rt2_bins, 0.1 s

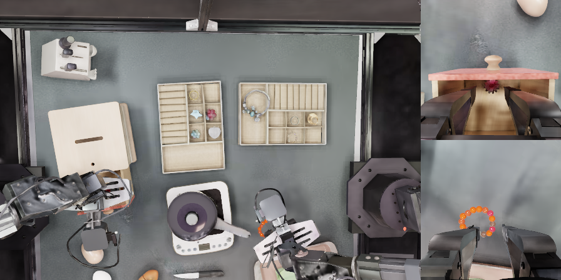R -79 -191 27, 0 -2 -100, 43 -90 2, 28. L 27 225 57, -25 -3 -97, -14 99 1, 37. Camera 211 39 868, -7 -7 -99, -1 -100 7

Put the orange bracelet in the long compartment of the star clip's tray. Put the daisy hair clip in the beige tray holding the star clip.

0 128 128 127 128 128 128 128 128 128 127 128 128 128 83
